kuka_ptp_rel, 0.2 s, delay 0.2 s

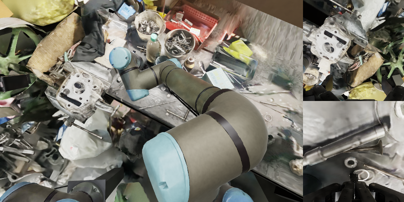R joints 112 -55 100 -153 -112 50, 620 20 17, 39 -23 -89, 51 86 0, 0. L joints 73 -127 111 -103 -82 -16, 372 336 426, 49 0 -87, -2 100 -1, 87. Camera 194 15 815, 28 -4 -96, -4 -100 3

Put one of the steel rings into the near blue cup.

R: PTP_REL {A1 0.02, A2 0.04, A3 -0.05, A4 0.06, A5 -0.02, A6 0.09}
R: GRIP(15.0)
L: GRIP(87.6)
